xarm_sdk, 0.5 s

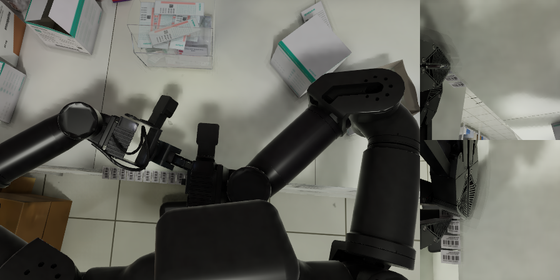R 180 19 11, 0 0 -100, -12 -99 -1, 19. L 214 21 21, -29 -69 -66, -34 -57 75, 2. Camera 150 5 849, 18 0 -98, -3 -100 0
right.set_servo_cartesian([179.8, 18.6, 10.7, -179.7, -0.2, -6.8])
right.set_gripper_position(153)
left.set_servo_cartesian([213.8, 20.8, 20.5, 131.5, -3.9, -25.9])
left.set_gripper_position(17)

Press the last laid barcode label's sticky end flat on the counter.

right.set_servo_cartesian([179.8, 18.7, 10.8, -179.7, -0.2, -6.8])
right.set_gripper_position(137)
left.set_servo_cartesian([228.3, 42.0, 40.3, 132.1, -4.5, -25.4])
left.set_gripper_position(20)
